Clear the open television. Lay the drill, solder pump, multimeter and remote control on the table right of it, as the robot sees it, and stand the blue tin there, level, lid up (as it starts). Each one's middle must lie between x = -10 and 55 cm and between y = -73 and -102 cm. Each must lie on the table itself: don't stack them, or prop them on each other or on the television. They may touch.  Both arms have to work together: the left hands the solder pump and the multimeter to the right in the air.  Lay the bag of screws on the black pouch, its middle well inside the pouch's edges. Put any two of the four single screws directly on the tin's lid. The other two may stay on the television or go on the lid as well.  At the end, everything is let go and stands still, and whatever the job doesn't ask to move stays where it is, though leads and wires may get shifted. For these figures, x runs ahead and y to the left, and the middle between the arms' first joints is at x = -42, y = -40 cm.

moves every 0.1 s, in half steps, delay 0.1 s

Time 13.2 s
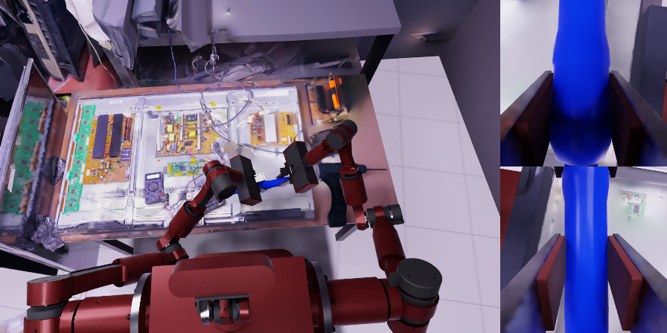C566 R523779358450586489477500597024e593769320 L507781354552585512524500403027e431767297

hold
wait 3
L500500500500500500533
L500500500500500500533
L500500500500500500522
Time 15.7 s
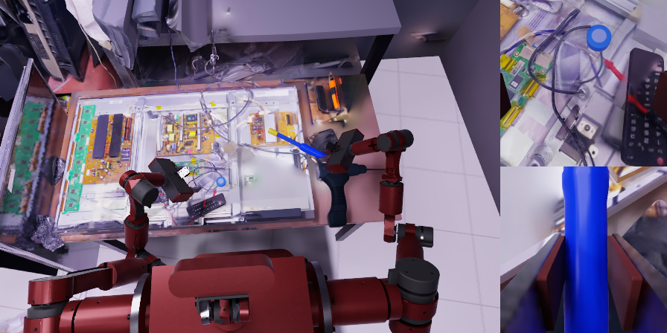C566 R569786389456586528553500585024e617771309 L440780361542584535563500423088e404781289

R616520573500554498490 L414524503500440500500
R614518573500554498490 L414524501500440500500e497520450
R614516571500554500490 L414524501500440500500e501516454
R616518571500554500490 L414522501500442500500
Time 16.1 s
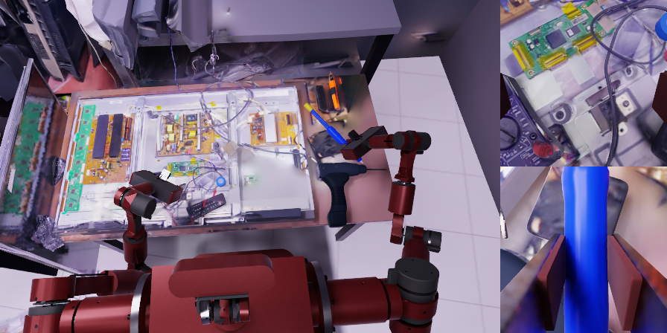C566 R593791404471586542583500556024e621769307 L422785362523584550591500458088e404785278

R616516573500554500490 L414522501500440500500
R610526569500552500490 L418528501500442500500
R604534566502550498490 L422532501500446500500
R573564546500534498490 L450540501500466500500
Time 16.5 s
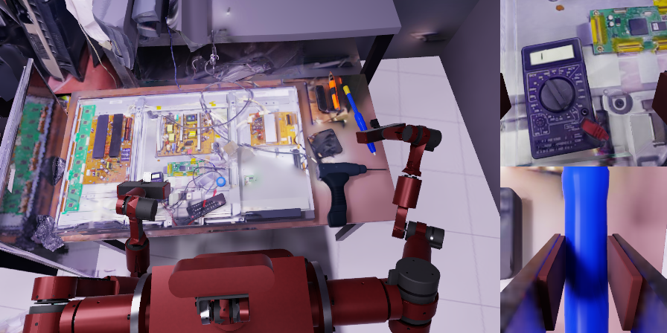C566 R617796419490586550598500519024e622767310 L404790363500583555600499501087e407787270

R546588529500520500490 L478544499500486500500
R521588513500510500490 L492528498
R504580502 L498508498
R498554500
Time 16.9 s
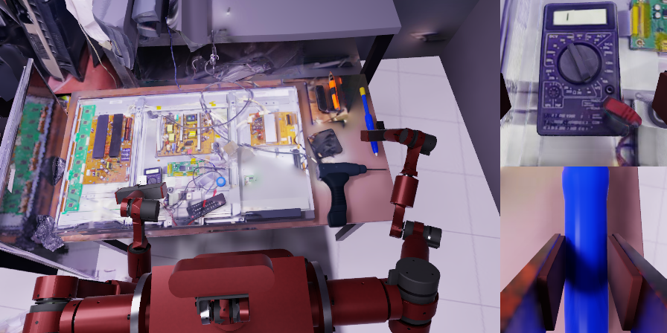C566 R627812424498586551600500505024e620767311 L399797363494584555599499512087e408788265

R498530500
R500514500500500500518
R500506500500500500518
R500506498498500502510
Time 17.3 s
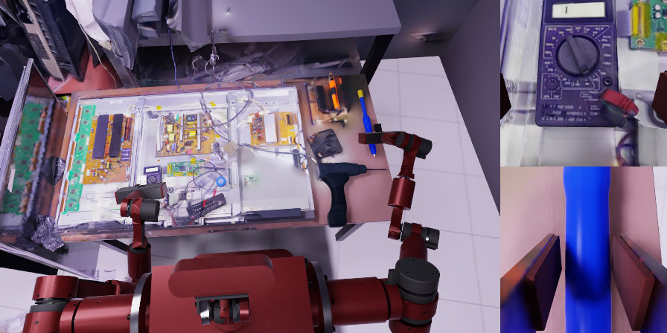C566 R627818425498585552600500505037e619768310 L399797363494584555599499512087e408788265

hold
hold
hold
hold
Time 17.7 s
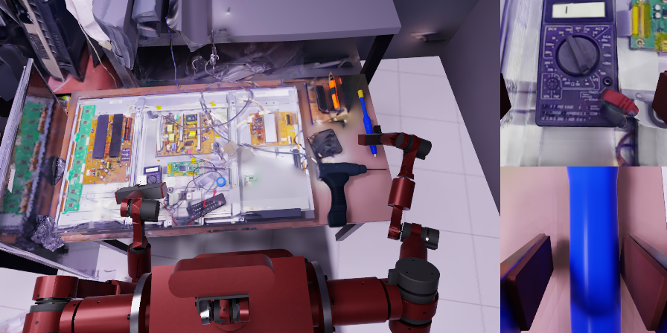C566 R627819424497586551600500505042e619769310 L399797363494584555599499512087e407788266

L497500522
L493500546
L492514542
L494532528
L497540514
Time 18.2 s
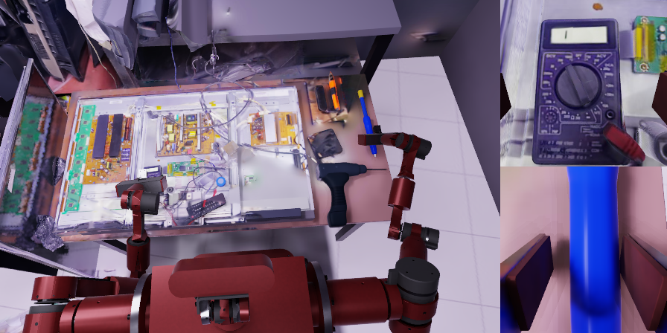C566 R627819424497586551600500505042e619769310 L398799370494583555599499512087e406788269

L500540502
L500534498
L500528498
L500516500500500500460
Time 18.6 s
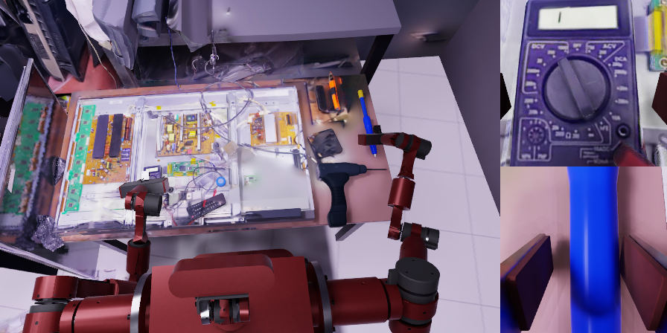C566 R627819424497586551600500505042e619769310 L398806371494583555599499512087e404789266

L500504500500500500460
L500500500500500500460
L500500500500500500460
L500500500500500500460
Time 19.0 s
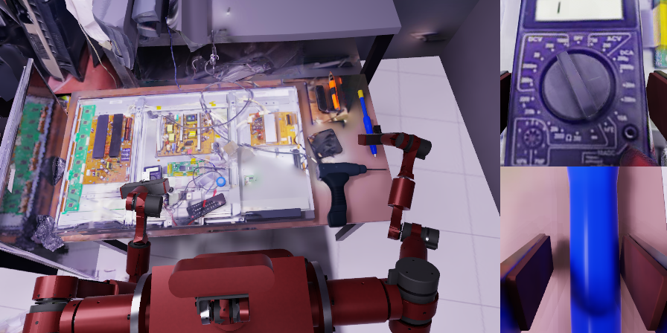C566 R627819424497586551600500505042e619768310 L398807371494583555599499512075e404789265

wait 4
R500476500 L500480500
R500454500 L500460500
R500414500 L506426500500504500490
R500384500 L512396501500506500490
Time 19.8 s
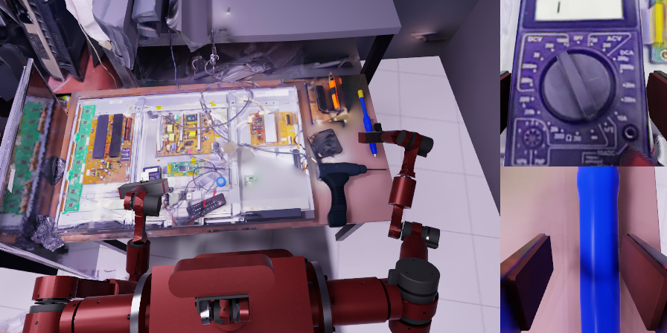C566 R625812424496586551600501506042e620767311 L398803369494584553599499512075e405788267

R481376489502488498540 L554406497502520500490
R459382476502478500540 L591428491502534500490
R427416454502464502527 L613460487500542500490
R402444438502450500509 L623482485500546500490
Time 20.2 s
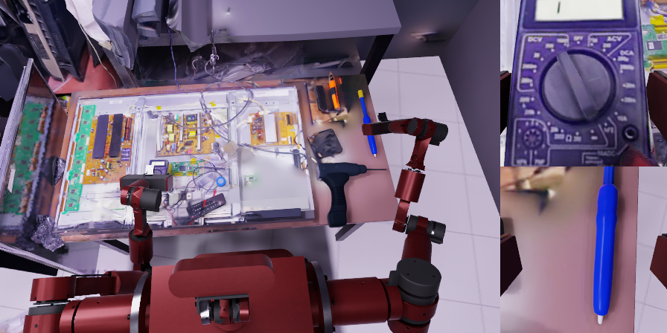C566 R619788420490586551598500518086e622763314 L411786368503584554600500494075e409784278

R390466429500446500500 L625492483500548500490
R388472429500446502500 L625492483500546500490
R388474427500444502500 L625492483500546500490
R388474427500444502500 L625492481500548498490
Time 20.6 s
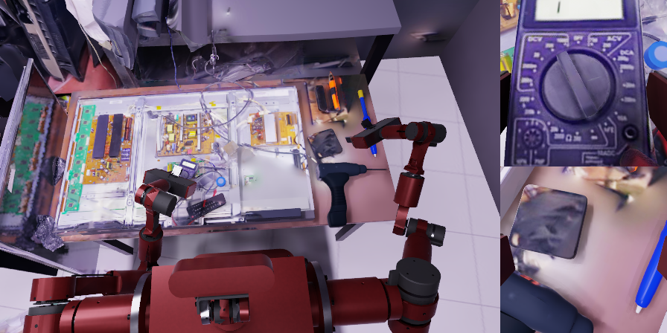C566 R597779406471585544584500555091e622765313 L437784365521584550592500460075e414783280

R386474427502446502500 L625492481500548498490
R386474427502446502500 L625492483500546500490
R388472427500444500500 L625490483502546500490
R388472429500444500500 L625490483502548500490
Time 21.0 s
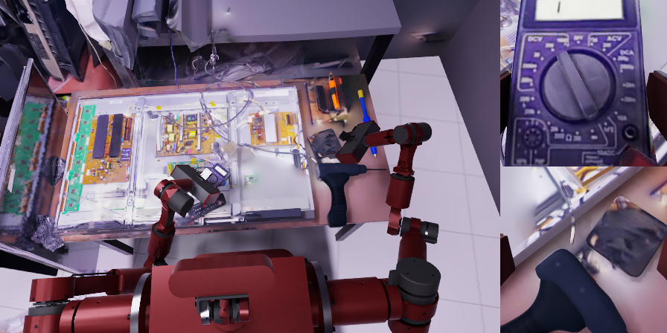C566 R573774390455585528554501584091e617766314 L464783361538584539572500431075e420779283

R386472429502444502500 L625490481500548500490
R386472427502444502500 L625488483500546498490
R388472427500444502500 L619488483500544498490
R388470427500444502500 L613490485500542500490e527460544
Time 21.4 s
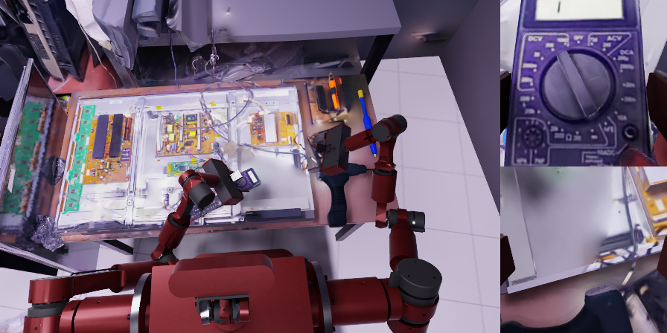C566 R549769374447584508515500599091e607765321 L490781357549584524544500410075e426774290

R390480431500448502500 L585492489500532500490e520468537
R394490436502452502500 L556492493500522500490
R424512459500472500500 L526496498500510500490
R453532481500490500500 L508496500
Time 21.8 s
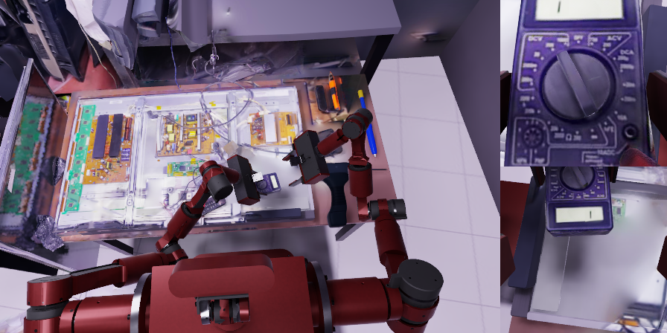C566 R527766361447584489480500598091e594763326 L506780355553584513524499403075e430768296

R480524493
R494508496
hold
hold
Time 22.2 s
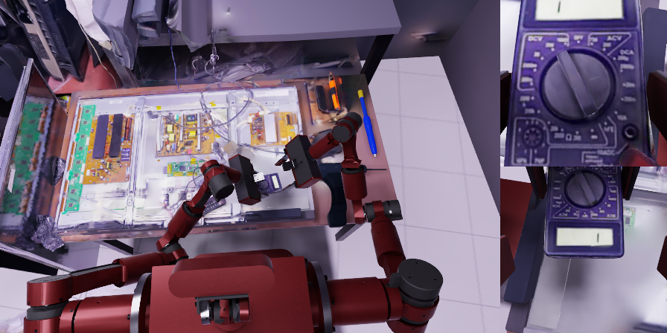C566 R523770359447584487477500597091e591765324 L507780354553584512524499403075e431767297

R492512500
R484526495
R479538491
R473544490
R478536493
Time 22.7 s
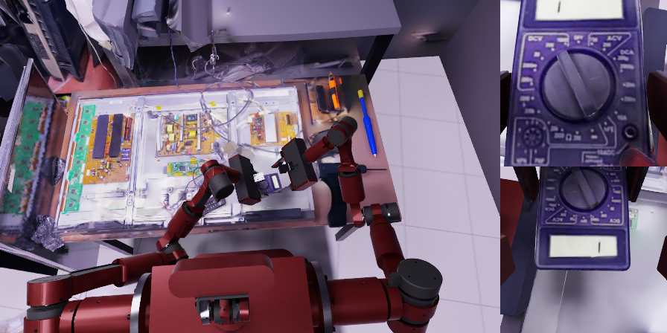C566 R519775358447584488477499597091e590768322 L507780354553584512524499403075e431767297

R484526495
R492512498498500500460
R498504498498500500460
R500500500500500500460
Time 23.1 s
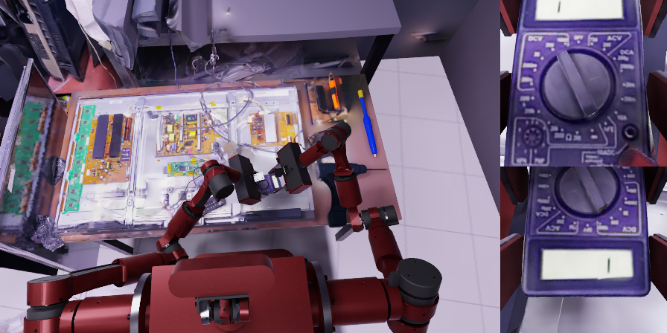C566 R517780357447584487477500597072e589770319 L507780355553584512524499403075e431767297

R500500500500500500460
R500500500500500500460
hold
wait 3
L500500500500500500517
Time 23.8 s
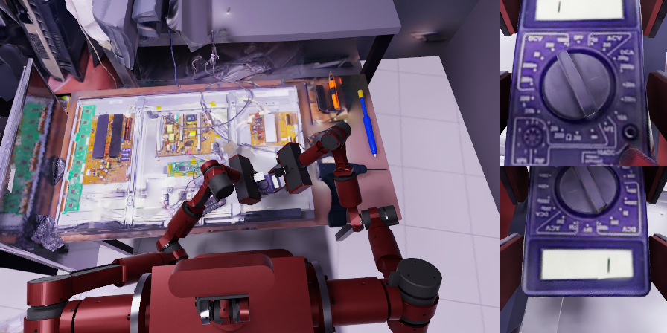C566 R517780357447584487477500597072e589770319 L507780355553584512524499403075e431767297

L500500500500500500517
L500500500500500500510
hold
hold
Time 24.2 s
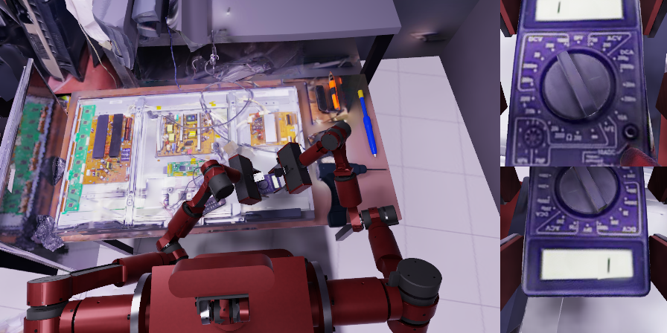C566 R517780357447584487477500597072e589770319 L507780355553584512524500403092e431767297

hold
L488484497
L480468495
L459458508500490500464
L441452523498480500464
R520502497500510500490 L437488554494464500487
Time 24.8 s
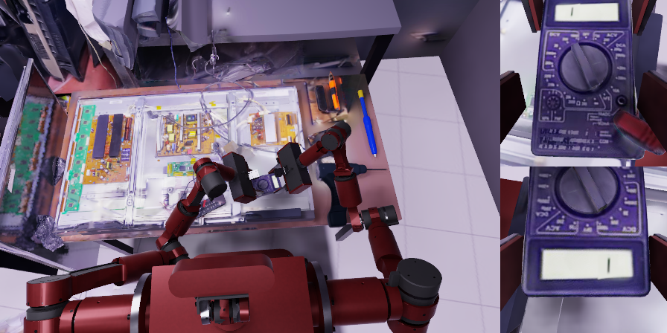C566 R517780357447584487477500597072e590770319 L501773355553584514528499404064e431766298

R540506494500518500490 L439526581490448499500
R577514493500534500490 L439544591490444499500
R605516490500546500490 L441544591490444499500
R623520487500552500490 L441544591490444499500
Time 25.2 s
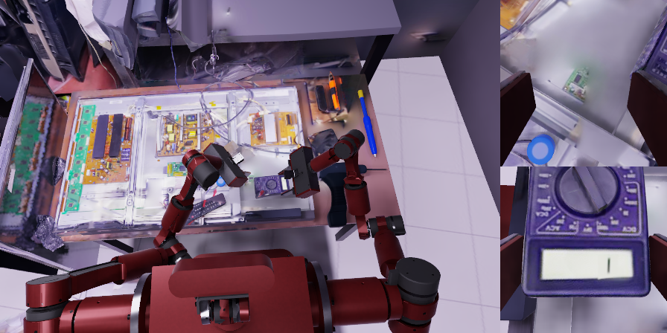C566 R528781356445584497495500600072e597774311 L488777372545585527561493421056e429766300

R627520486500554500490 L441544591492444500500
R629522484500554498490 L441544591492444500500
R629522484500554498490 L441544591490444499500
R629520484500556498490 L445538587490446499500
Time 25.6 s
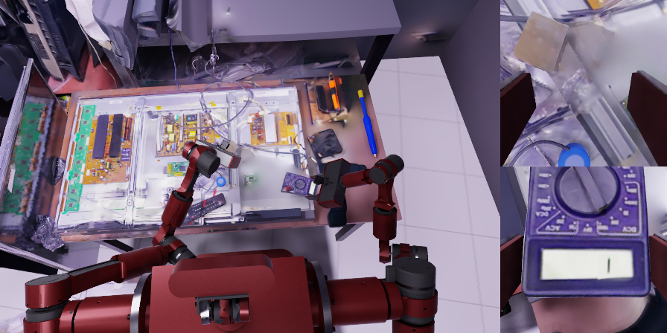C566 R554785353448583519535500594072e614780291 L475788391532587537588487455056e429765301

R629520484500556500490 L447536583492450502500
R627520484500554500490 L462526562494464502500
R629520482498554498490 L474516540496476500500
R629520482498554498490 L487506519498488500500
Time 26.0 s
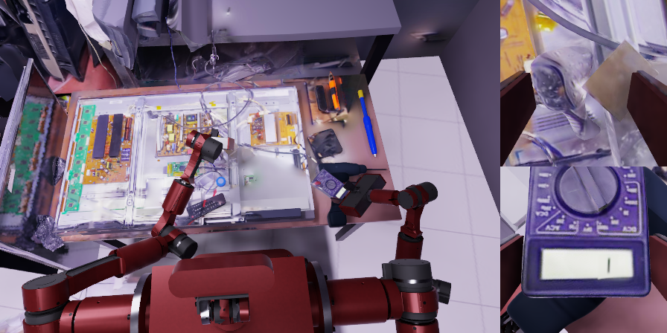C566 R581789350460583538570500572072e626780268 L465795406519590540598486486056e429759307

R629520484500554500490 L496500506
R627520484500554500490
R627522482500556500490
R621532483500552498490
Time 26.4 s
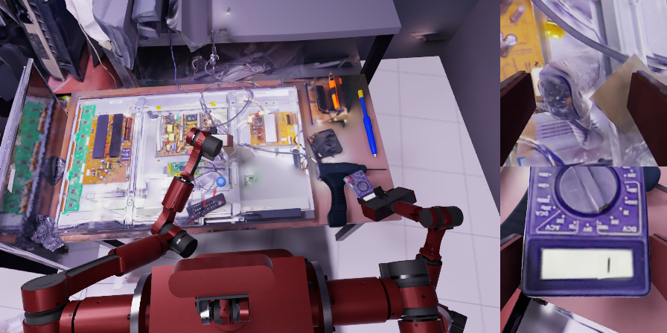C566 R609792348479583551593500538072e630778249 L464795408518590540598486489056e429758309

R613542483498548500490
R579568487498534500490
R547590491500520500490
R518586493500510500490
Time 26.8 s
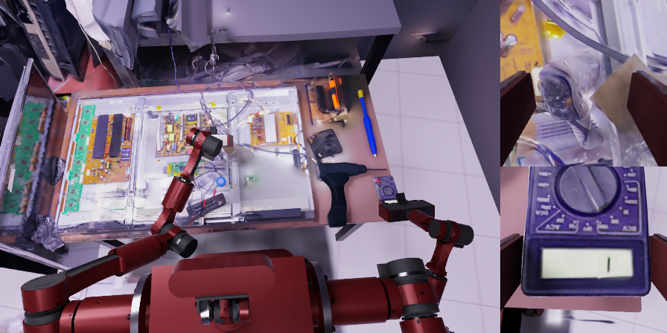C566 R629803345496583555600500508072e626778236 L464795408518590540598486489056e429758309

R504574496
R498548500
R498528500
R498512500500500500516
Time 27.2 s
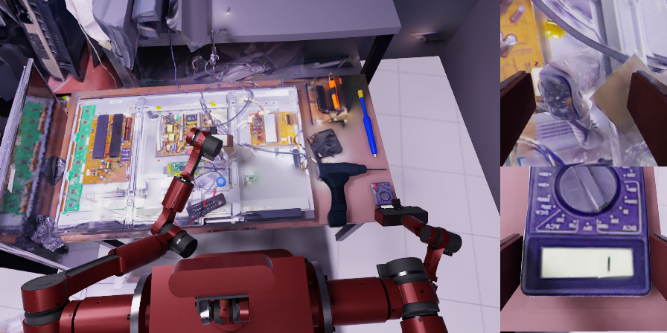C566 R631816345497583555600499506072e620779231 L464795408518590540598486489056e429758309

R500504498500500502516
R500504496498500502510
R500500500
hold
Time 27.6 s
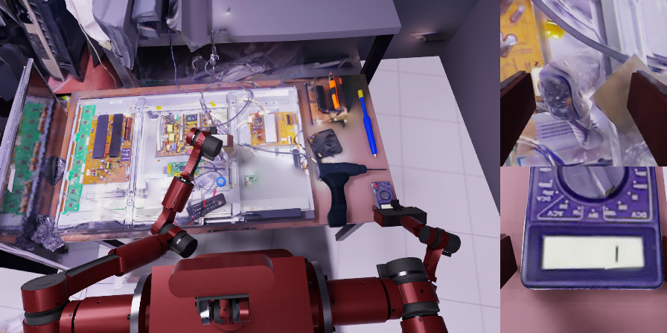C566 R630818345496584555600500506088e620779231 L464795408518590540598486489056e429758309

hold
hold
L507506520502500500460
L511512543500500500460
L516528563500500500475
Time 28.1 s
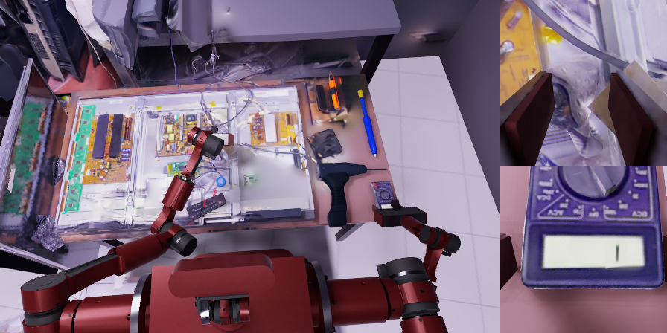C566 R630818345496584555600500506088e620779231 L465796410517590540598486489026e429756311

L518542575502500500488
L509548545
L501548514
L495532486
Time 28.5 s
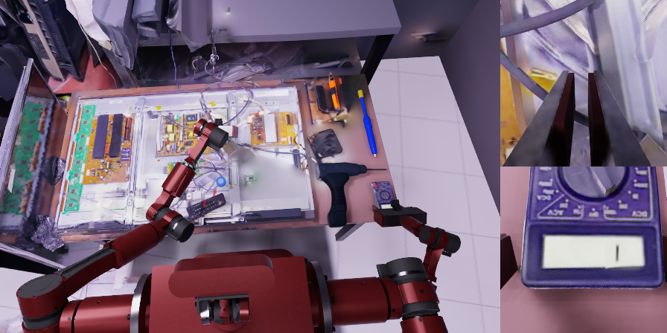C566 R630818345496584555600500506088e620779231 L468804422517589542598486489007e427749318

L488514471
L486508463
L484506461
L484504461
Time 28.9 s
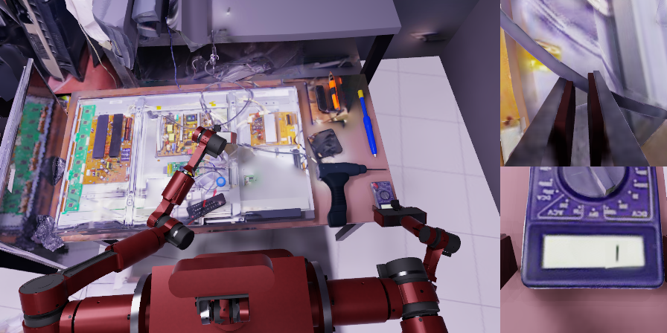C566 R630818345496584555600500506088e620779231 L466807417518589542598485489007e426755313

L486504461
L486504463
L486504465
L491484481
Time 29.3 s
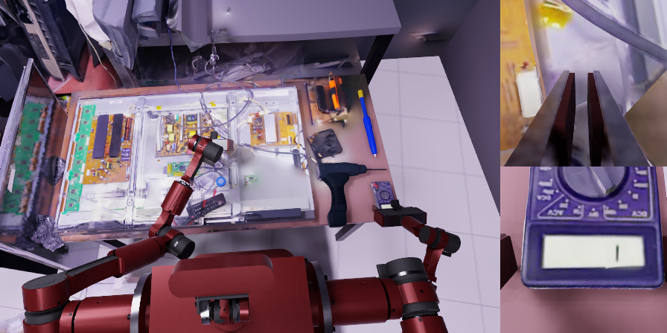C566 R630818345496584555600500506088e620779231 L463807409518589542598485489007e427761307

L498464496
L501446478492496504540
L503434456484490507540
L505458444471482512531
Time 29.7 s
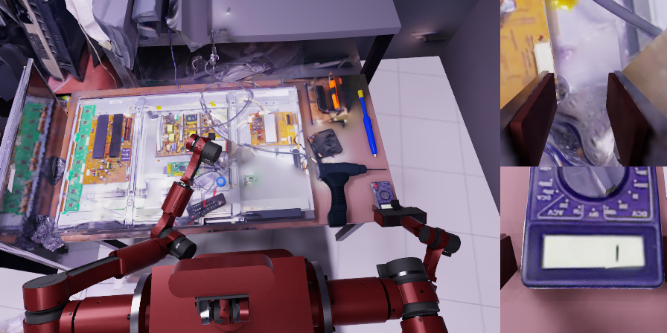C566 R630818345496584555600500506088e620779231 L462800403515592537599487492039e429760306

L504488440463476518514
L503496454469482516500
L502494470479488511500
L501496486490494505500
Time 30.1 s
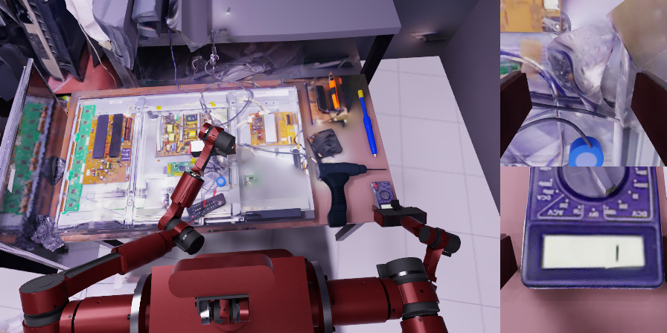C566 R630818345496584555600500506088e620779231 L463797393501599517600498508061e436750311

L502496498
hold
hold
hold
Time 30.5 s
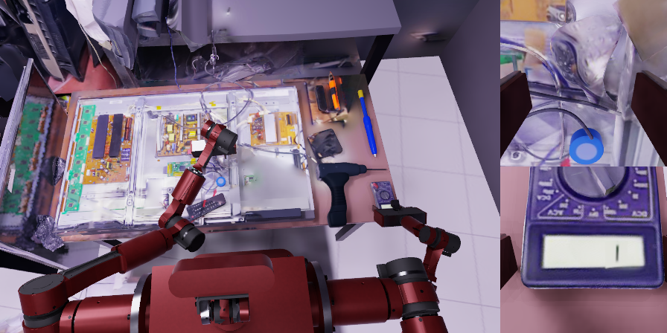C566 R630818345496584555600500506088e620779231 L462796392499599514600500510061e437748312

hold
R500478500 L498518502
R500456500 L498538502
R502416502 L500552502
R500386502 L498560504
R471384510500498498483 L498544502
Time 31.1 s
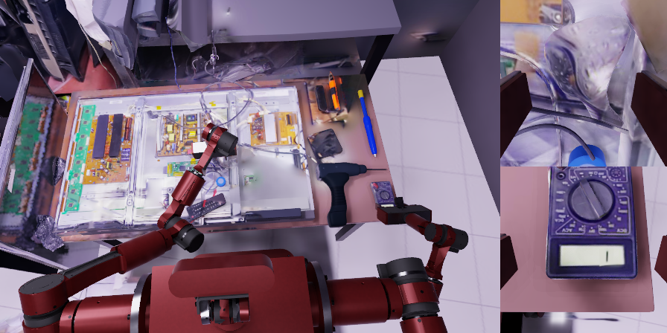C566 R630805344496584554600501505088e625778235 L462803393499599515600500509061e436750312

R441392519500498498483 L498528500
R406434528500498498495 L490514499
R382474535 L482504499
R372492534498498500500 L488480499
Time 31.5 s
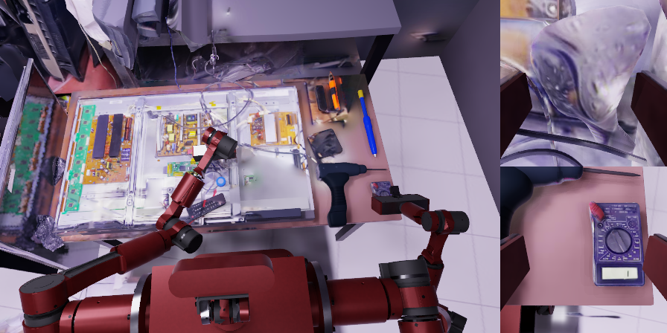C566 R615788348497585553600500506073e629779253 L461808393499599515600500509061e434751311

R372496536 L496460500
R370498536498498500500 L494426500500498500500
R368498536 L488398497500496498500
R368498536498498500500 L447422483498484498460
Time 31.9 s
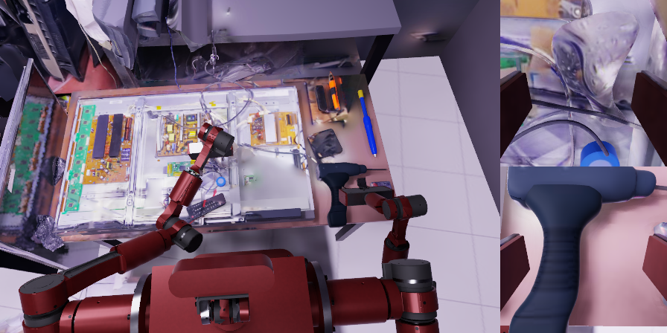C566 R588788355497586552600500506072e614785273 L459798392499599513599500511061e434751312

R368498534 L406454468498474498460
R368498534498498500500 L384484461496470498479
R368498534496498500500 L380500461494468498491
R368498534 L378506459494468498500
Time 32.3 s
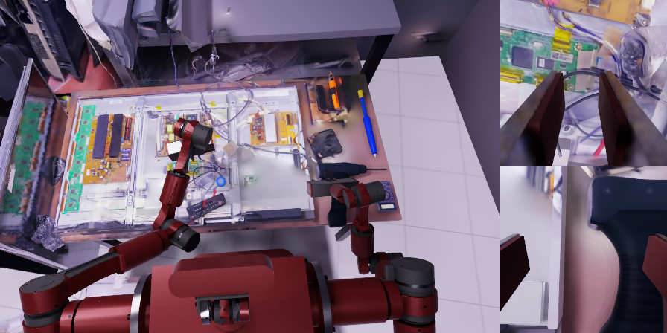C566 R561788362497587550600500507072e593786288 L440788386499599512596498528019e431754311

R368498534498498500500 L380504459496468498500
R368498534 L380504459496468498500
R368498534498498502500 L380504461494468498500
R368500532496498502500 L378504461494466498500
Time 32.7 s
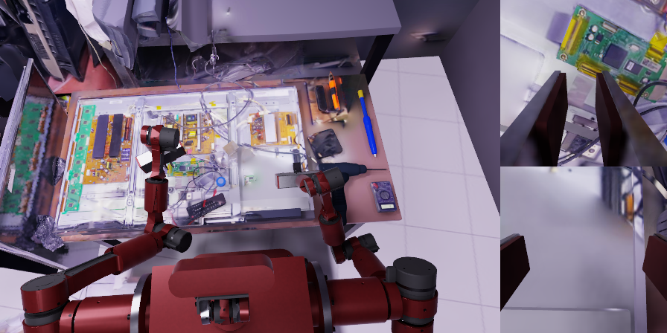C566 R534789369497588548600500508072e572782297 L415789378499600508586497550017e422761309

R366498532 L378502461496466498500
R366498534498498500500 L380502461496468498500
R368498532 L380502461494468498500
R368498532498498500500 L380504461494468498500
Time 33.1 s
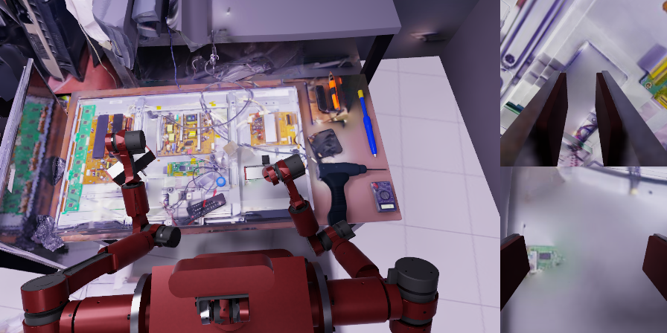C566 R506789377496589546600500508072e552774303 L389790369499600503571499570017e411765309

R368498532496498500500 L380506461496468498500
R368496532 L418534471498478498500
R368496532498498500500 L453560485498488500500
R376506533 L480550493
